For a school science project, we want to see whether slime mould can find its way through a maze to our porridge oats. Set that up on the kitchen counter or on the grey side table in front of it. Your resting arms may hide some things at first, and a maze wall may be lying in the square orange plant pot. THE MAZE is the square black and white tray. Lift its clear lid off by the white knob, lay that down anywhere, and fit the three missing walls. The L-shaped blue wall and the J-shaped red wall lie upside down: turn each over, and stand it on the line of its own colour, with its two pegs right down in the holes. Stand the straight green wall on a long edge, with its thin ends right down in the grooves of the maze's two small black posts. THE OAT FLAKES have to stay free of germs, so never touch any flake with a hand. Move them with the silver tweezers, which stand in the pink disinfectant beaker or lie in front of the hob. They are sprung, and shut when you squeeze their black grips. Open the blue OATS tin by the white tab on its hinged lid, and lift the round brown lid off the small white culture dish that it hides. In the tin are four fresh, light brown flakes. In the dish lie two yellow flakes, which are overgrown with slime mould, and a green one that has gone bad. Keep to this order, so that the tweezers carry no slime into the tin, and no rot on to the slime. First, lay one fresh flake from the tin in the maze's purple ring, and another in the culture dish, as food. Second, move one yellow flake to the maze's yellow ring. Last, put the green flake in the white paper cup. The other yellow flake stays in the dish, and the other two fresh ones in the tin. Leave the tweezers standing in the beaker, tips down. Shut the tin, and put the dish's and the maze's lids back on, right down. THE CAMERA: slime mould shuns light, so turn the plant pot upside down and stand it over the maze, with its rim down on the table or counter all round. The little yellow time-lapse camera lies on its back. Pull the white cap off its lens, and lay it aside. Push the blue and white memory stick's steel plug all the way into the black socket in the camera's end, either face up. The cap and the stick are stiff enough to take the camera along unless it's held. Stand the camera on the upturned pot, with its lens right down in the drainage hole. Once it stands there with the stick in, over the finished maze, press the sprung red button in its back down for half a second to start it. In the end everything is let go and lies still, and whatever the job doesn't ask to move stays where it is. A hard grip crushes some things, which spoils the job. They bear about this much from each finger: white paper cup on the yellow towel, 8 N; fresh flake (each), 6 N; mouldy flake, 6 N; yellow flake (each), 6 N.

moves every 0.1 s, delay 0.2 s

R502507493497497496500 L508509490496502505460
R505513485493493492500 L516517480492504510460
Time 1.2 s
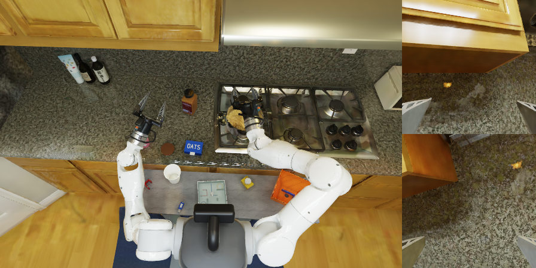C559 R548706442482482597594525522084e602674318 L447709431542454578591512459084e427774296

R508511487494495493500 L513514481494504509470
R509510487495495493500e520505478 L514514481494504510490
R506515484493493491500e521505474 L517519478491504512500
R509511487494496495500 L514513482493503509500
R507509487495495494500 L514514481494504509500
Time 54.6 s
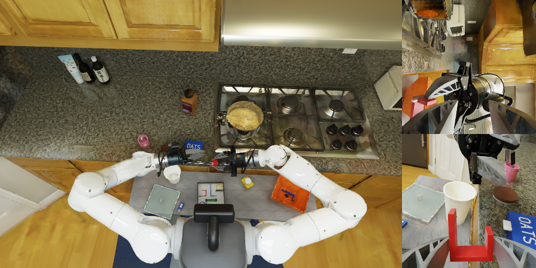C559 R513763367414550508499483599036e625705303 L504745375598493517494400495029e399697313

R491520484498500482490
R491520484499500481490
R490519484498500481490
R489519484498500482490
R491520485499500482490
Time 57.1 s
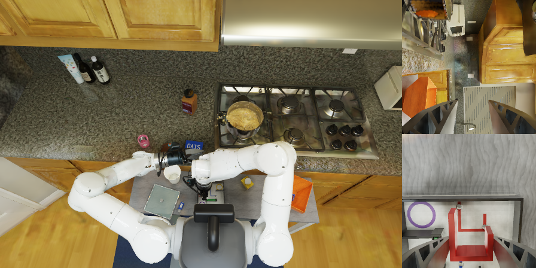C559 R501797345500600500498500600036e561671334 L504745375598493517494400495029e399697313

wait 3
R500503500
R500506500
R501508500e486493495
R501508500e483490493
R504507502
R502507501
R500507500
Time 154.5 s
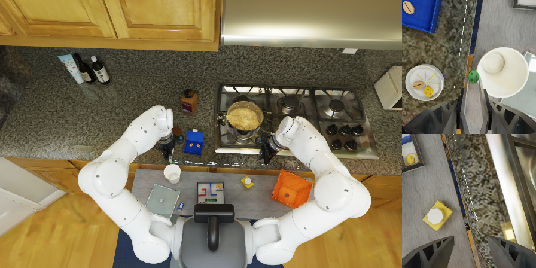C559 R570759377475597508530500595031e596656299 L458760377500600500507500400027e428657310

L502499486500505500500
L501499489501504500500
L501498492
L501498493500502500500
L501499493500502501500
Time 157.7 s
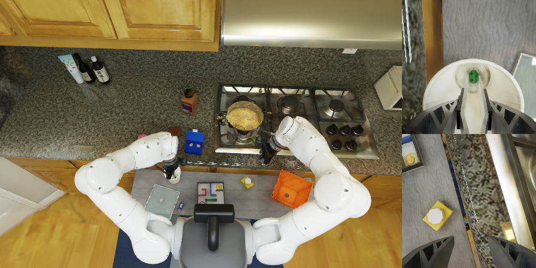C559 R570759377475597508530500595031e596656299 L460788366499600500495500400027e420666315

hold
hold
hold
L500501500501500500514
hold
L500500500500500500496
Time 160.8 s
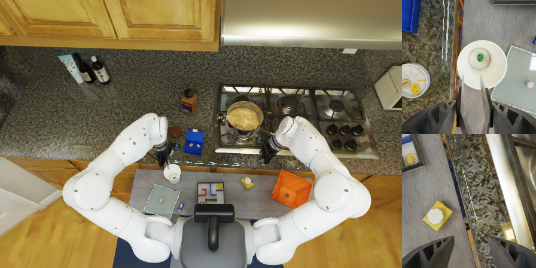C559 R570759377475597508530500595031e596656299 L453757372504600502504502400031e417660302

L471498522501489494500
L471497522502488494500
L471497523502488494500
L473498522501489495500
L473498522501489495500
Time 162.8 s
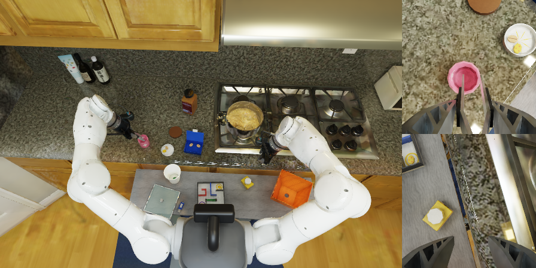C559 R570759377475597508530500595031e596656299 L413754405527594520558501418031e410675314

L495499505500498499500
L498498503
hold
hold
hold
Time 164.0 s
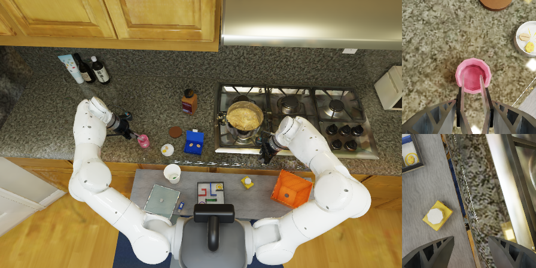C559 R570759377475597508530500595031e596656299 L411760407527594521561500420031e410678315

L502511501
L503510502
L503510502
L502506501
L501506501
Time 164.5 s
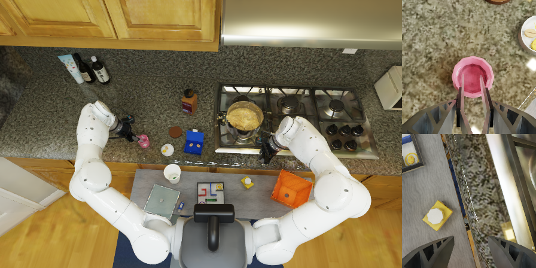C559 R570759377475597508530500595031e596656299 L412766408527594521561500420031e409680316

L502507501
L503508501
L503508501
L501505501
L500503500
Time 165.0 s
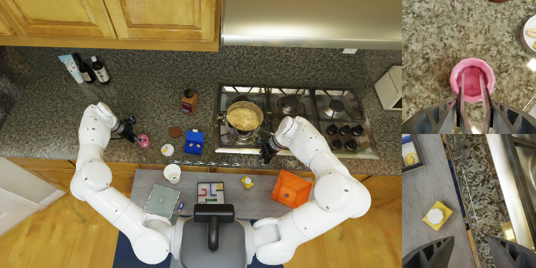C559 R570759377475597508530500595031e596656299 L413769408527594521561500420031e409681317

hold
hold
hold
L500500500501500500524
L500500500501500500524
L500500499500500500514
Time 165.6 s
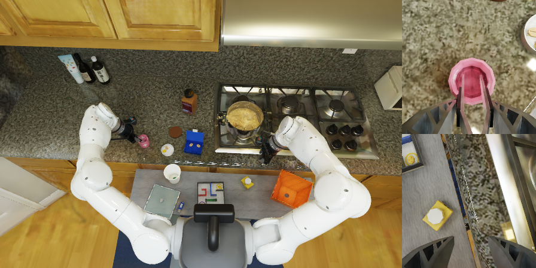C559 R570759377475597508530500595031e596656299 L413770408527594521560500420036e409681317

hold
hold
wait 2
L494480495
L488459490
L483446492
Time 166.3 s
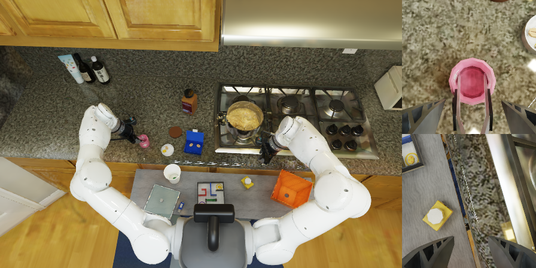C559 R570759377475597508530500595031e596656299 L413769408528594521560500420055e409680316

L483447491
L504469499501504502500
L524491508502508504500
L536503509501510504500
L537503508500510504500
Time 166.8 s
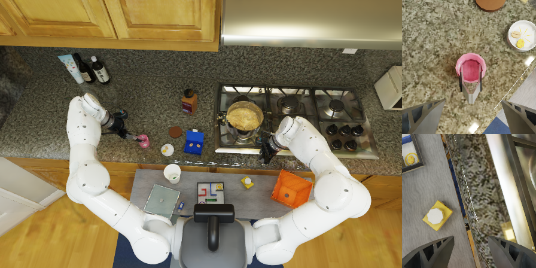C559 R570759377475597508530500595031e596656299 L410750404527594521558501418055e411674313

L537502509501510505500
L536503509501510505500
L536503508500510504500
L536503509500510504500
L535504509501509504500
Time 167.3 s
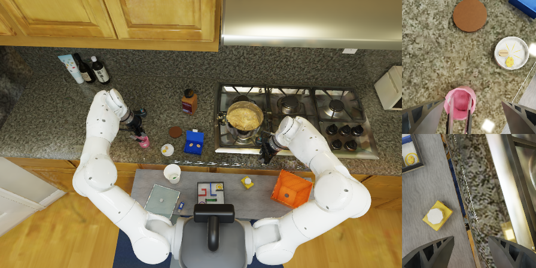C559 R570759377475597508530500595031e596656299 L427751409522596518543507410055e417671317

L536504509501509505500
L537504508500510505500
L537504508500510504500
L535503509501509504500
L536503510501509504500
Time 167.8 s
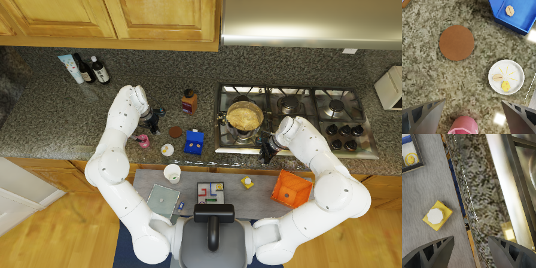C559 R570759377475597508530500595031e596656299 L445753412517597515527510404055e427668323

L536503509501510504500
L535503509501510505500
L535503510501510505500
L536503510501509504500e522507515
L535503509500509504500e522509515
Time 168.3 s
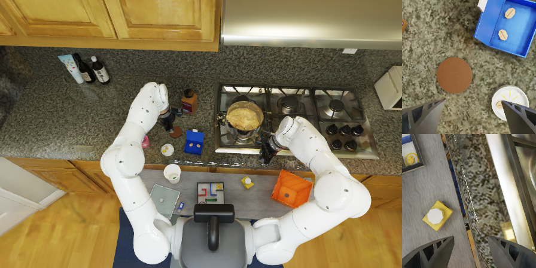C559 R570759377475597508530500595031e596656299 L462755417511598514510513401055e438669329

L537503509500509504500
L535503509501509504500
L522502506501506502500
L517501504500505501500
L516501505500504502500
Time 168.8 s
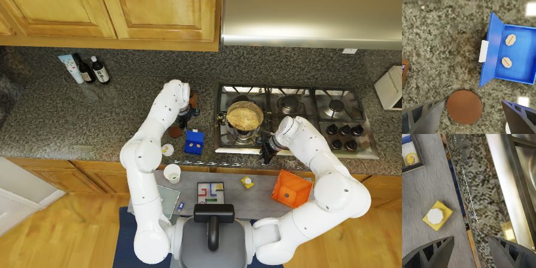C559 R570759377475597508530500595031e596656299 L480756421506599514493514401055e451672336

L518501504500504502500
L514501503500504502500
L511501503501503501500
L510501503501502501500
L509501503500502501500
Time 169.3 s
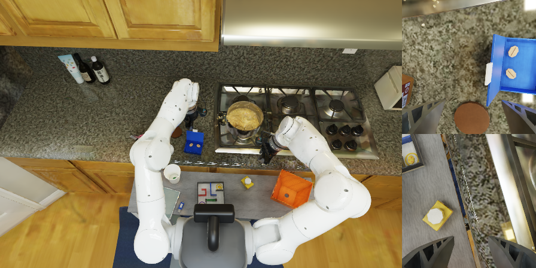C559 R570759377475597508530500595031e596656299 L486757422504599514487514402055e457675338

L509501502
L508501502500502500500
L507500502500503501500
L505500501
L503500500
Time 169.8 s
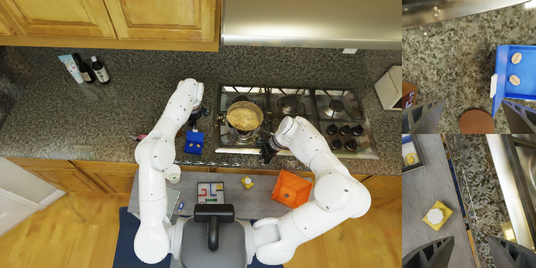C559 R570759377475597508530500595031e596656299 L489757424503599514483514402055e460676339

hold
hold
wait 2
L501507500501500499460
L500515500500500499460
L499519499499500500468
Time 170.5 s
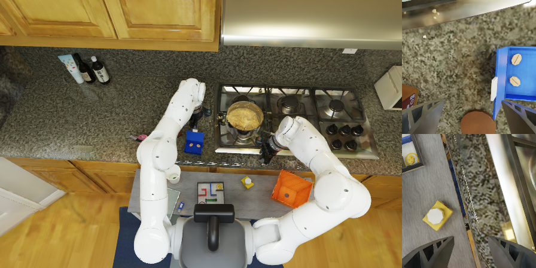C559 R570759377475597508530500595031e596656299 L490758424502599514482514403048e461677340

L500520500500500500488
L500520499
L499521498
L497509490
L496496482
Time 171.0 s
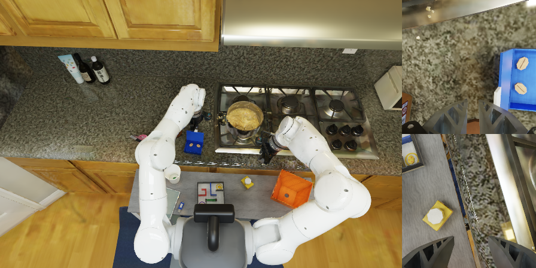C559 R570759377475597508530500595031e596656299 L491766424503599515481515403010e459677340

L496489479
L497492477
L496497475
L497499475
L497503476
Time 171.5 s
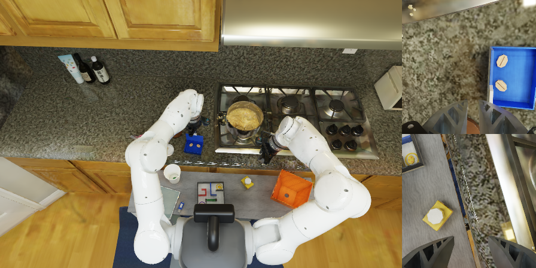C559 R570759377475597508530500595031e596656299 L488765415503599515482515403010e453671335

L497506476
L497511477
L497513479
L498516481
L498517484
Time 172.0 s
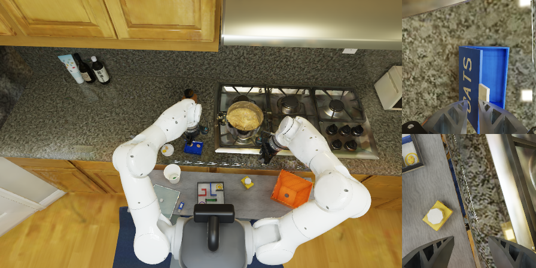C559 R570759377475597508530500595031e596656299 L486768403503599515482515403010e445666330

L498519487e488506502
L498518490e489508504
L500514493
L500511495
L500511497
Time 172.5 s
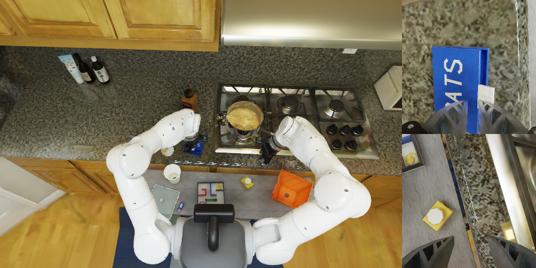C559 R570759377475597508530500595031e596656299 L486776398503599514482515403010e441667329

L499511497
L499509497
L499508498
L499508498
L499509499
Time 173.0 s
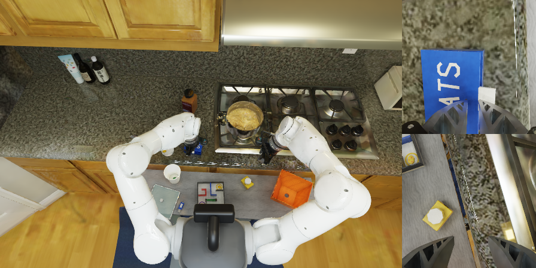C559 R570759377475597508530500595031e596656299 L486780397503599515481515403010e440668330

L499507499
L499505499
L499502499
L499501499
hold
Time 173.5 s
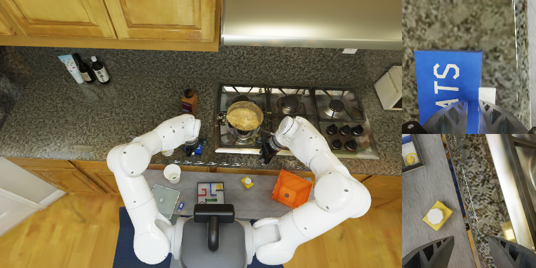C559 R570759377475597508530500595031e596656299 L486783397503599514481515403010e440669331

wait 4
L499488500500499500540
L499476500500499500540
L491480513499493498540
L482491524499486495540
L475499528498482494529
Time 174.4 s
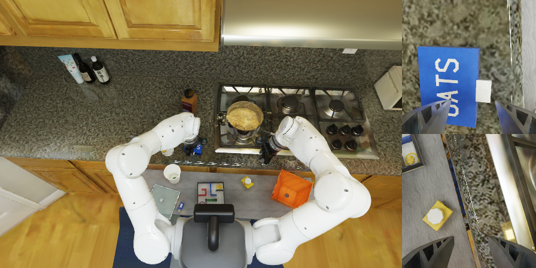C559 R570759377475597508530500595031e596656299 L484777397503599513486513402055e439668330

L475499526498482495513
L475499528498482495500
L475499528498482494500e492519510
L474499528498482494500e493520511
L477499527498482494500
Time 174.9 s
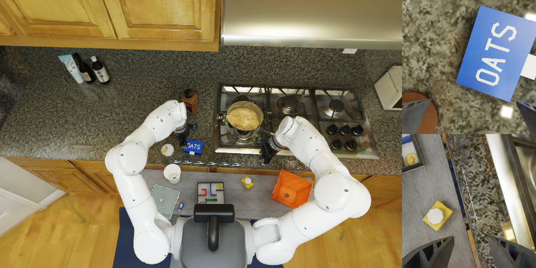C559 R570759377475597508530500595031e596656299 L474776410508599511515510402083e437673333

L480499525499483495500
L481499522499486496500
L485499517499489497500
L491500511499494498500
L494500508499496498500
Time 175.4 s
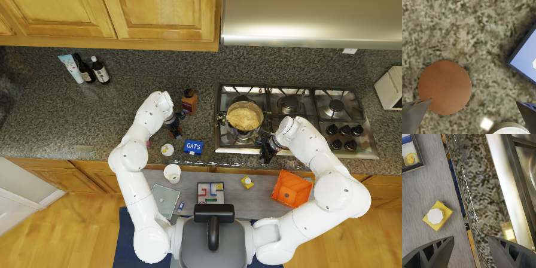C559 R570759377475597508530500595031e596656299 L462776422514598512545504411083e436682338

L494500509499495498500
L493499509500495499500
L495500507500496499500
L496499506500496499500
L496500506499496499500
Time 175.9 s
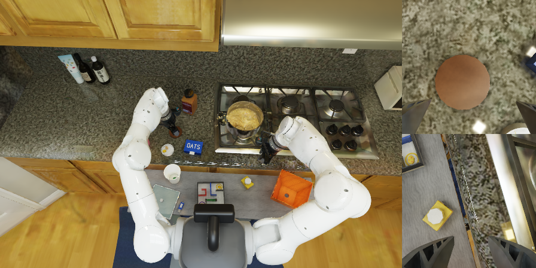C559 R570759377475597508530500595031e596656299 L459776426516598512551502414083e438686340

L496500506499496499500
L496500506500496499500
L498500503
hold
hold
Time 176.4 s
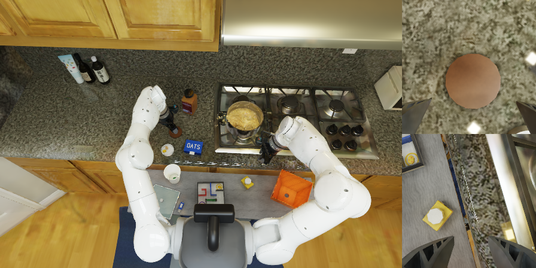C559 R570759377475597508530500595031e596656299 L457776428517598512557500418083e439689342

hold
L502510501
L504519502
L504520501
L504516501
L504512502
L504511502
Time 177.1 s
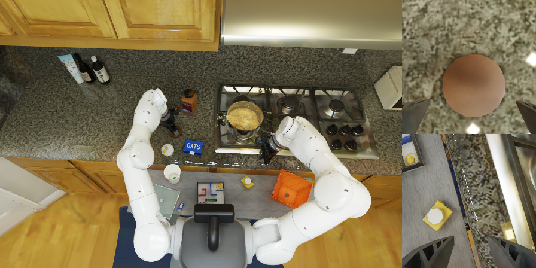C559 R570759377475597508530500595031e596656299 L457783429517598512558500418083e439692343

L503506501
L503505501
L503505502
L503507501
L503507502
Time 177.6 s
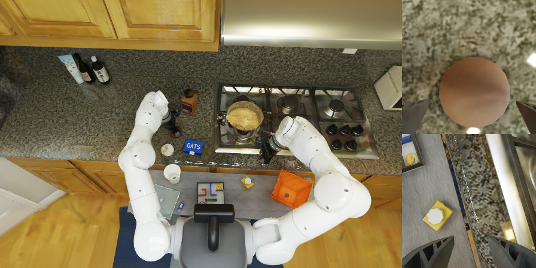C559 R570759377475597508530500595031e596656299 L458786430517598512558500418083e439694344

L503507502
L503504501
L502501501
L502499501
L502499500
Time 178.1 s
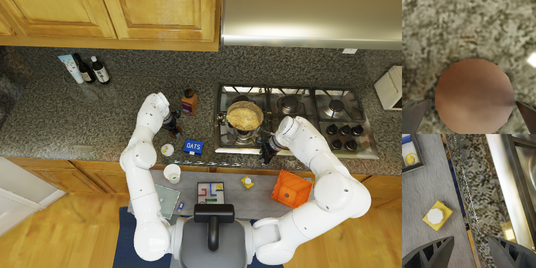C559 R570759377475597508530500595031e596656299 L459789430517598512558500418083e440696344

hold
hold
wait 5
L500500500500499500460
L500500500500499500460
L500500500499500500460
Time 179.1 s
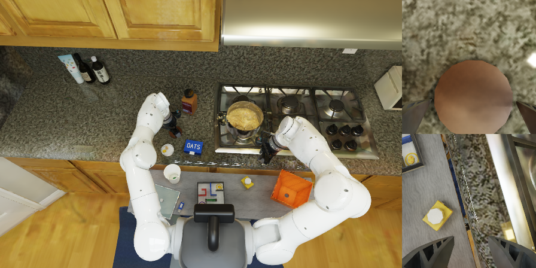C559 R570759377475597508530500595031e596656299 L459789430517598512557500418079e440696344

L499500500500500500460
L498501500500500500460
L499493499
L500485500
L500481501
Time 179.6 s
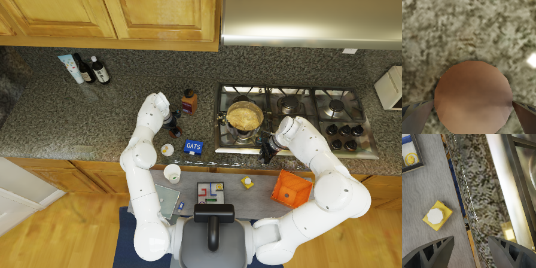C559 R570759377475597508530500595031e596656299 L459788430518598512557499418075e440695344

L500480501
L493487487
L487493474
L489496472
L492496471
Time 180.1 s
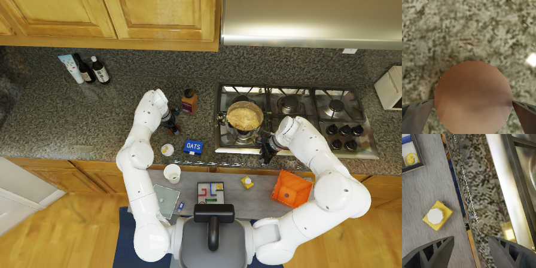C559 R570759377475597508530500595031e596656299 L457781427517598512558501418075e437690341

L489496468
L488497471
L489497471
L488498471
L489497473
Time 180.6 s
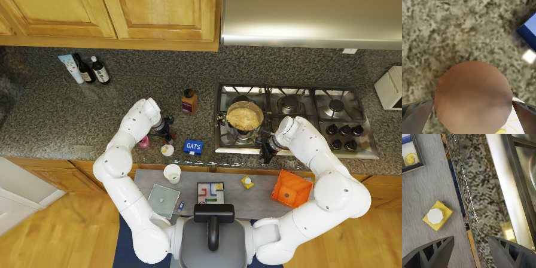C559 R570759377475597508530500595031e596656299 L451780413517598512557500418075e422681330

L494498484
L495499488
L493499487
L493499487
L495499490
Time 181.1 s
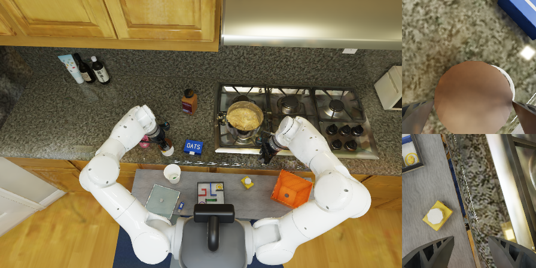C559 R570759377475597508530500595031e596656299 L447779403518598512557500418075e415679322

L496499491
L495499492
L495500493e501492494
L496500493e502491495
L495500493
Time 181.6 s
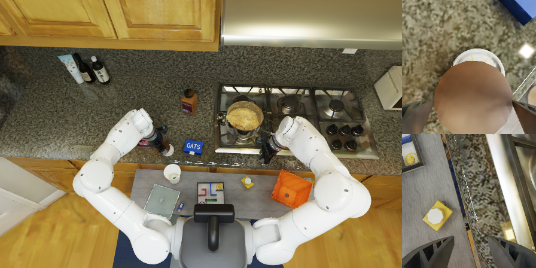C559 R570759377475597508530500595031e596656299 L445778398518598512557500418075e411678317

L497500496
L498500499
hold
hold
hold
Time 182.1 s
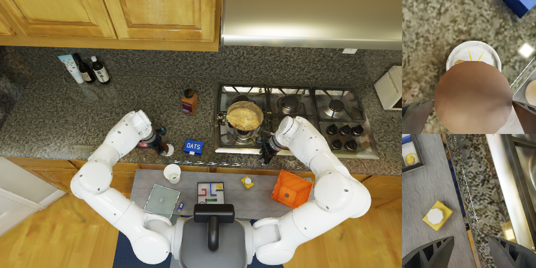C559 R570759377475597508530500595031e596656299 L444778396517598512557500418075e411676316

L501501502
L504503503
L506505504
L506505504
L505504504
L505504504e508496506
L505504504e509495506
L503505503
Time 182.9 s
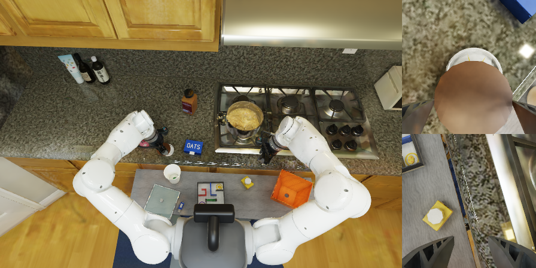C559 R570759377475597508530500595031e596656299 L447780398518598512557500418075e413677318

L504505504500501501490
L505505504
L506504505
L506504504
L505503503
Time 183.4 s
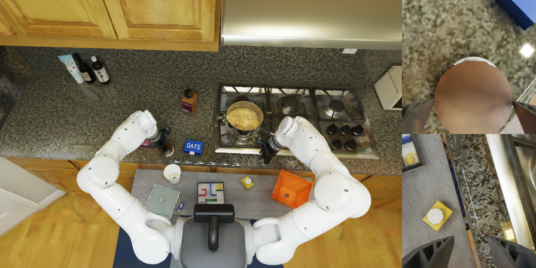C559 R570759377475597508530500595031e596656299 L449782399517598512557500418075e416676321

L502505502
L501507501
L501505500
L501503500e504496501
L501503500e505496501
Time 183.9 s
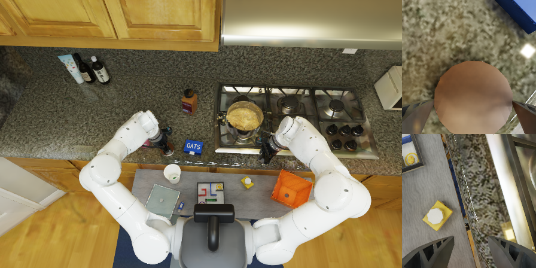C559 R570759377475597508530500595031e596656299 L450785400517598512557500418075e417677322

L499503500
L500503500
L501503500
L501504500
L501504500
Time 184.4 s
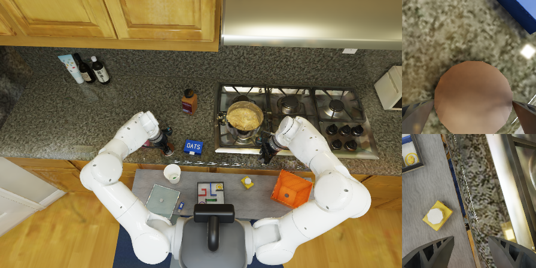C559 R570759377475597508530500595031e596656299 L450786400517598512557500418075e418676323

L501504500
L501503500
hold
hold
hold
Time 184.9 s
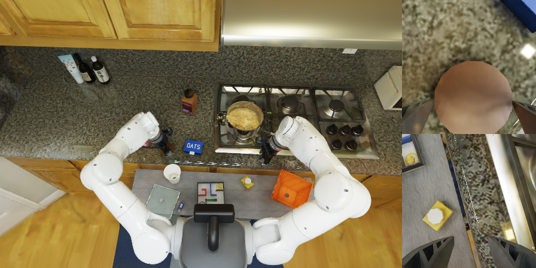C559 R570759377475597508530500595031e596656299 L450787400517598512557500418075e418677323

L501501499500500500514
L500501499500500500510
L500501499500500500508
hold
hold
hold
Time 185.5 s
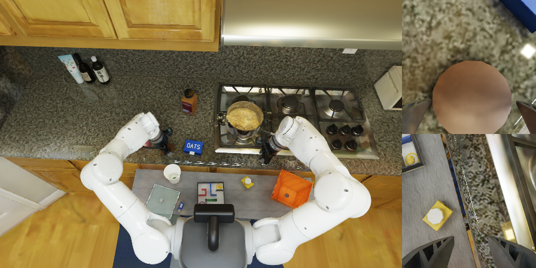C559 R570759377475597508530500595031e596656299 L450787400517598512557500418083e417676322

L500484500
L500468500
L499470488500501501500
L497482474499502503500
L498490463498502503500
L499492463498502503500
L498494463499502503500
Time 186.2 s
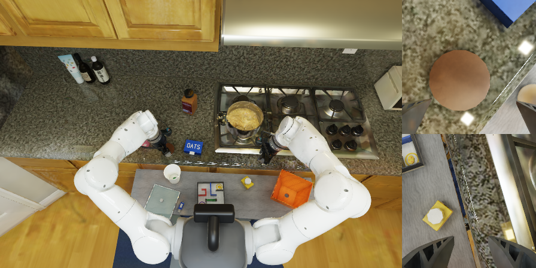C559 R570759377475597508530500595031e596656299 L450777391515598510555500417083e415671315

L498495463499503503500
L499497463498503503500e499486475
L499499463498502503500e502484476
L496501462499502503500
L497503462499502503500
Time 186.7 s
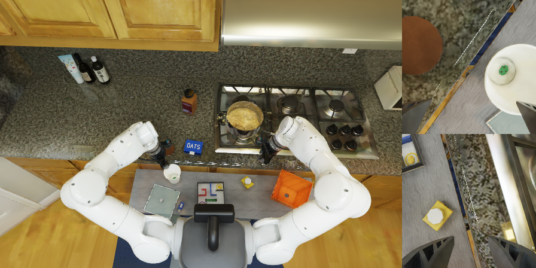C559 R570759377475597508530500595031e596656299 L449776375511599507552500415083e412666304

L498504463498502503500e503488477
L498504463498502502500e509484477
L496506463498502503500
L497508463498502503500
L498508466499502503500
